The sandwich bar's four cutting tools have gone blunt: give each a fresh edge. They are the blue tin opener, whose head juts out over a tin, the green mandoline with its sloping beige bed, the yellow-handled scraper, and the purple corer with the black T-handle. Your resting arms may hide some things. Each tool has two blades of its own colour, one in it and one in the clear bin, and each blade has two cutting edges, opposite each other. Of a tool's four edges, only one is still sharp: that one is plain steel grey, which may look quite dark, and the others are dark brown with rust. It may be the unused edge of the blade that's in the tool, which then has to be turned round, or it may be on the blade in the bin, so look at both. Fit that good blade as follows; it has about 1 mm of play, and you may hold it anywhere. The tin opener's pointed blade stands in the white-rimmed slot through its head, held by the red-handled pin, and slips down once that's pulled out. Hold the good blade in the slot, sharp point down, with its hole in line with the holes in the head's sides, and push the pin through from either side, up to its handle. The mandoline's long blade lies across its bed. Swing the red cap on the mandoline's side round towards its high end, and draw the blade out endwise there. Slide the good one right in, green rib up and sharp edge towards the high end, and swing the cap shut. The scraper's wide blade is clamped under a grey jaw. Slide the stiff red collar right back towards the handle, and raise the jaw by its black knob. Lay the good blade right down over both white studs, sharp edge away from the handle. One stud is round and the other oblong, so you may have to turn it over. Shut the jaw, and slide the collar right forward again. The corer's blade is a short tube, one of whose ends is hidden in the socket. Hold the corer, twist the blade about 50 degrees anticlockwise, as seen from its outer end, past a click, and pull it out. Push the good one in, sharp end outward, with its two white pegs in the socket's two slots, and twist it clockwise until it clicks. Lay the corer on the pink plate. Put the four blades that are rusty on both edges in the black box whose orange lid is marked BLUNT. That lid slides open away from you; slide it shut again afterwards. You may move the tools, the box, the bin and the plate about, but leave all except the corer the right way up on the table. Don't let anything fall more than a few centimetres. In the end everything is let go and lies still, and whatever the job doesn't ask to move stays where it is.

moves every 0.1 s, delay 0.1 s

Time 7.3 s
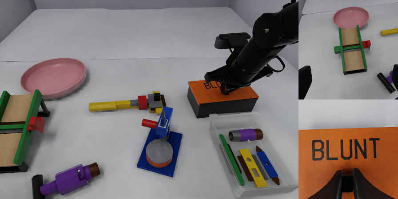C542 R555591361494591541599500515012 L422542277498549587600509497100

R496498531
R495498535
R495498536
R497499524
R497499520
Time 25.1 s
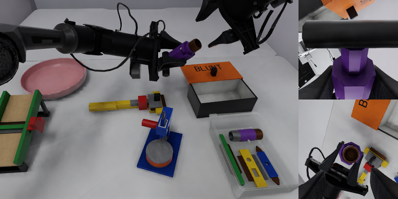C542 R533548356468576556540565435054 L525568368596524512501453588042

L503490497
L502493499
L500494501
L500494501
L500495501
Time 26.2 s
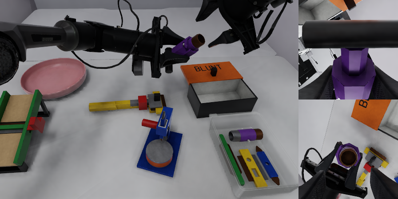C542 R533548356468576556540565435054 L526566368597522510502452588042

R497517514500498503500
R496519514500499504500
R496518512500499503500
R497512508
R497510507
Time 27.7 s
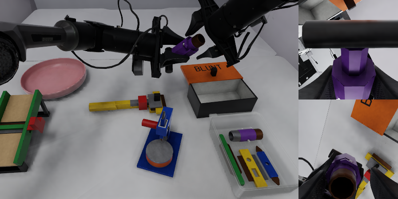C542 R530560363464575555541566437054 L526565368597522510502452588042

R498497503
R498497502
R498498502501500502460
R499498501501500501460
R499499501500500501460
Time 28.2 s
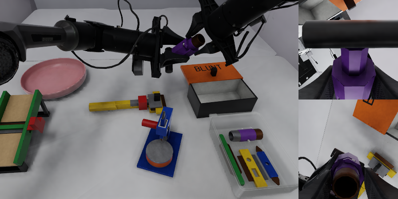C542 R529559364463574555540567437035 L526565368597522510502452588042

R500501500500500500471
R500500500500500500471
R500500500500500500471
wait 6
R501500500502498498490
R502500500504495497490
R502500500508491494490
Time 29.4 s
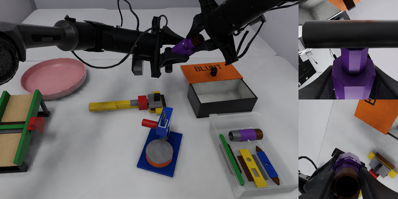C542 R529559364462574556541567439029 L526565368597522511501452588042

R502501500511488493490
R502501499513486491490 L501500498
R502501498514485490490 L501500497
R502501498514484489490 L501500497
R502501498514484489490 L501500498
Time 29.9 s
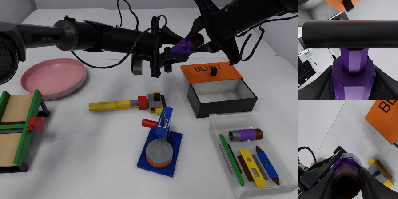C542 R529559365459569560557571458029 L526566368597522511501452588042

R502500498514484489490 L501500498
R502501498513484490490 L501499498
R502500498513485490490
R502500498514484490490
R502500498514485490490
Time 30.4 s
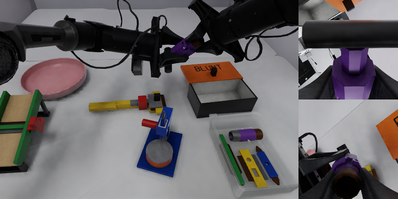C542 R528559365453563562573567487029 L526566368597522511501452588042

R502500498513485490490
R502499498511487492490
R502499498509489493490
R502500499505494496490
R502500499502497499490
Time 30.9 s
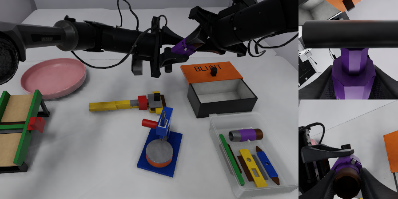C542 R528558364448558563580559512029 L526566368597522511501452588042

R502500499
R502500499
R503499498
R505497497
R509492494
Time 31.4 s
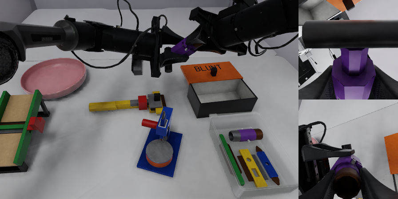C542 R529558364447558562580558514029 L526565368597522511501452588042

R513487491
R519479488
R524473487 L496502503
R531469493499503501490 L494504506
R537467499498505503490 L490507510
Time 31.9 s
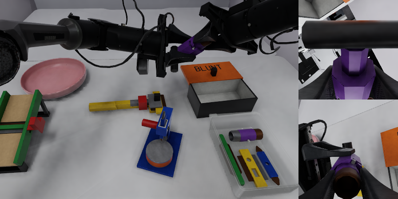C542 R533555360446559560580559513029 L530562364598520507504451587042

R542472511494507505490 L486512515499496502490
R547476521491510507490 L482515519501495503490
R548489529487513507490 L479518521503495504490
R551501534484515507490 L477522521504495505490
R551514535482516504490 L477523521505495506490
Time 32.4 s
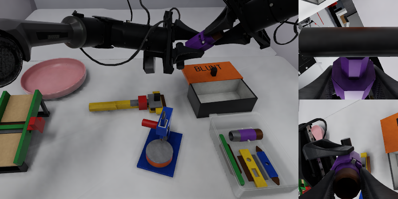C542 R537552359438564545574568505029 L533559362598517506502456590042

R551524534481517502490 L477522518506497505490
R549535532478519501490 L478519516509498505490
R547542530477520500490 L479514514512499505490
R548535528482522499490 L480508513514500504490
R548537526483523498490 L482500512516501503490
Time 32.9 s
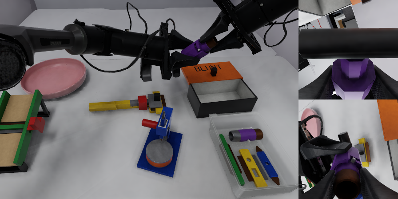C542 R535559362432570522571570494030 L532567364597521508499466594042

R547538524483523496490 L483494511517501503490
R546540524483523495490 L484491511517501502490
R546541523484523494490 L485488510517501501490
R547538523487522493490 L486484510517502501490
R547537522488522493490 L487481509518502500490
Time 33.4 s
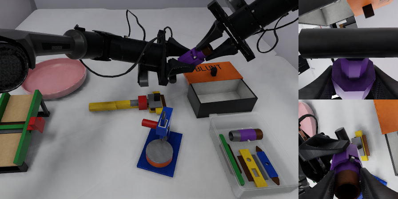C542 R534564362431571512569570484030 L530572365597524508500467595042

R547537521489522492490 L488478509518502500490
R546538521489521492490 L489476509518502499490
R546539520489521491490 L489475509518502499490
R545540520489521491490 L489473509519502499490
R545540519488520491490 L490472508519502499490
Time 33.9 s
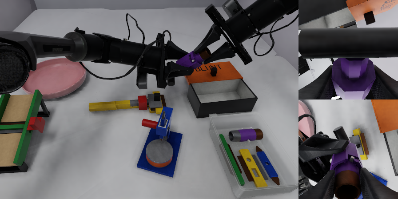C542 R534567363430571509569570481030 L529574365596525508500468595042

R545540518489520491490 L490470508519502498490
R545539518489520491490 L490469507519503498490
R546537518490520491490 L491468507519503498490
R546536518491520491490 L491467507519503498490
R547536517491520490490 L492467507519503498490
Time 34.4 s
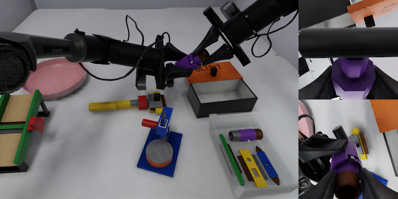C542 R533568363430571506569569479030 L529575365596526509500469595042

R547536517491520490490 L491466507519503498490
R546535517491520490490 L491466507519503497490
R547535518491520490490 L492466507519503497490
R547535518491520490490 L492466507519503498490
R543531517493519491490 L492466507519503498490
R539527516495518492490 L491466507519503497490
R534521514498517493490 L492466507519503497490
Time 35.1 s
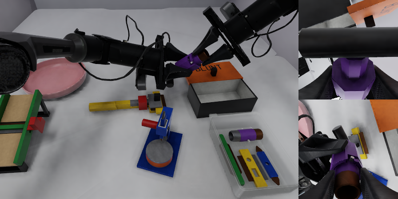C542 R533568363430571506569569479030 L529575365596526509500469595042

R529515513501515494490 L492466507519503498490
R523508512504513495490 L492466507518503498490
R517502511506510496490 L492467507517502498490
R512497510507508497490 L492470507515502498490
R507494508507506498490 L492473506513501498490
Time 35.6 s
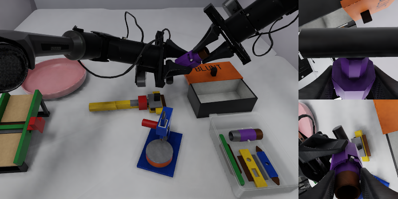C542 R533566363430571513569571482030 L528573366596525509502462593042

R502491506508504499490 L493476505511501498490
R498488504509502500490 L494480504509501498490
R497489503510499499490 L496485503506501498490
R496491501509497499490 L499492501503501499490
R498496501510495497490 L501497500
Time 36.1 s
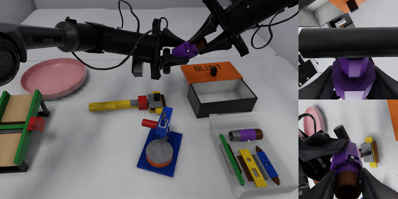C542 R530560364430568521568573492030 L526566368597523510503452588042

R500499500510494495490 L502501501
R501502499510493494490 L502504500
R501502499509493494490 L502505499
R502504499508493494490 L502505499
R502504499507494495490 L502505499
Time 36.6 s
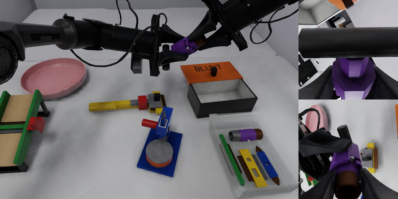C542 R529558364430567523570571507030 L526564368597522510502451587042

R502503499505496496490 L502505499
R502504499505496496490 L502505499
R502504498504497496490 L502504499
R502503498504497496490 L502504499
R502503498504497496490 L501504499
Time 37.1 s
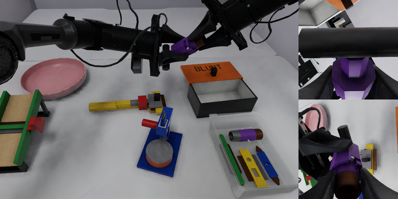C542 R529558364430568524571570509030 L526565368597522510502450587042

R502502499504497497490 L501503499
R501502499503497497490 L501502499
R501501499503497497490 L500502499
R501501499502497498490
R500500499502497498490
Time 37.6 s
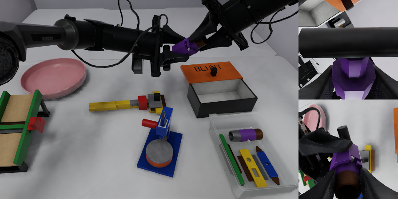C542 R530559364431568525572569510030 L526565368597523511502450587042

hold
hold
hold
hold
hold
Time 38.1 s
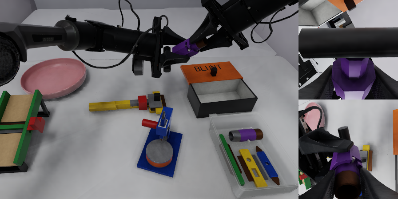C542 R530559364432569525573567514030 L527566368597523510502452588042

R499499499498502502490
R500498499497503502490
R502497499496504503490
R504496498495504503490
R505495497495504503490
R507493496495504503490
R508493497496504503490 L500500502
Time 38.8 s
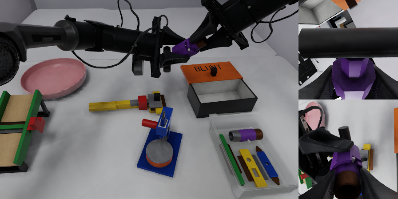C542 R530559364432569524573567513030 L526565367597522509503453588042

R509492496496504503490 L500501503
R510491496496504503490 L499501503
R511490496497504503490 L499502503
R512490496497504503490 L498503504
R513489496497505502490 L497503505
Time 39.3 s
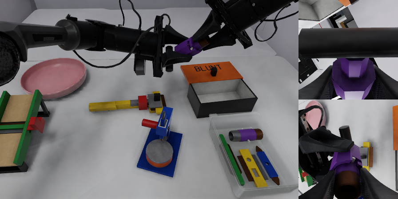C542 R531557363432569523573567513030 L528564366597521508503453588042

R513489495497505502490 L496505505
R514489495496505502490 L496506505
R515488495496505503490 L495507505
R515488495496505503490 L494508506
R515487495497505503490 L492508507
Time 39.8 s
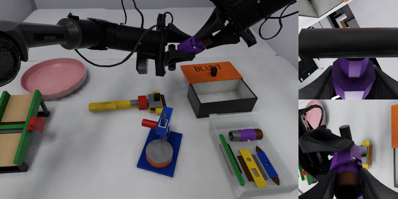C542 R533556361432570523573567513030 L529563365598520507503452588042

R515487496497505503490 L491509508500497502490
R514489497497505503490 L490510509500497502490
R513490498497506503490 L490512510500497502490
R512491499496506503490 L487514513500496502490
R512491499496506503490 L484515515499496502490
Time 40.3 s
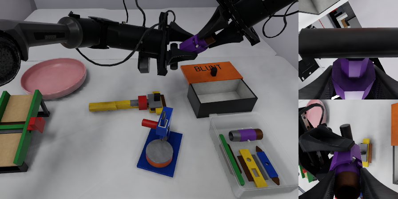C542 R534555360432570522573567514030 L530561364598520506504451587042

R512491499496506503490 L483516516499496502490
R512491500496506503490 L481518516499496502490
R512491500497507503490 L480520518499496502490
R512491501497507503490 L478521519499495502490
R512491501497507503490 L477522520499495503490
R513491501497507503490 L476524522499495503490
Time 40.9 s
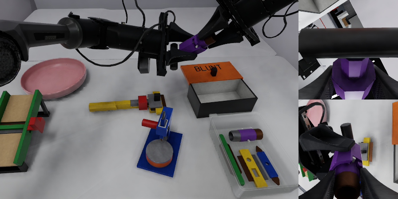C542 R533555360431570522573567514030 L530561364598519505505451587042

R513491502497507503490 L475525522499494503490
R500500500500500500490 L500500500500500500490
hold
R501498500 L497503503
R502498501 L497503503
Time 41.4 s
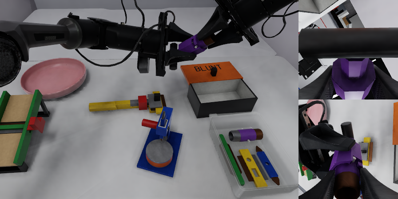C542 R533555360432570521573567516030 L530561364598518504506450586042

R502498501 L497503503
R502498500498504502490 L497503503
R502498500497505503490 L497503503
R502499500496508504490 L498503503
R502499499495509505490 L498503503
R502499499495510505490 L498502503
R501499500494511506490 L498501503
R501500500494510506490
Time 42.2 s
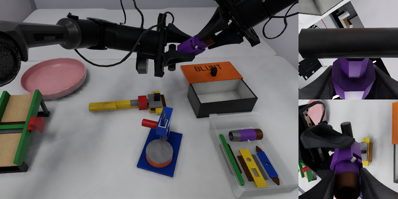C542 R533555359432569523573567514030 L529563364598520505506451587042

R500500500493508506490 L503498499
R500500500494507505490 L504497498
R500500500494507505490 L504497498
R500500500494507505490 L504497498
R500500500495505504490 L503497498
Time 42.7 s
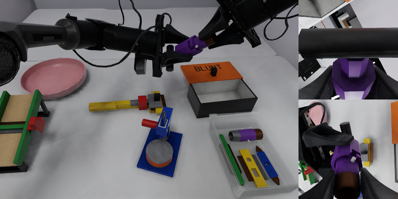C542 R534554359431568525572569510030 L528563365598520505505451587042

R500501500496503502490 L502497499
L502498499
L501498499
L501498499
L501498499
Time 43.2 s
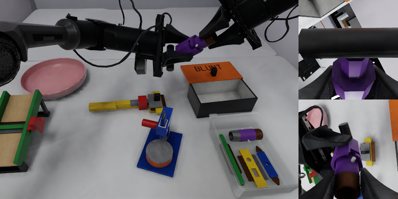C542 R534554359431568526571571504030 L528563365598520506505451587042

L501499499
L501499499
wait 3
R501499499
R503497498
R505495497
R506493496
R507492495
R508490495
R508490495 L498500501
